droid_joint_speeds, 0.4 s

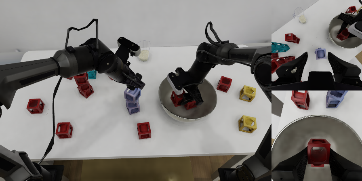R joints 17 107 -62 19 51 -103, 296 -154 75, -9 27 -96, 95 31 0, 45. L joints -44 92 -66 7 40 -13, 298 35 188, 40 -27 -88, -60 -80 -3, 67. Camera -123 0 695, 59 2 -81, 1 -100 -2

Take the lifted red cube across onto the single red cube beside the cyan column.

[0.01, 0.00, -0.25, 0.38, 0.19, 0.27, 0.80, 0.17, -0.30, 0.44, 0.03, -0.74, 0.47, 0.32]
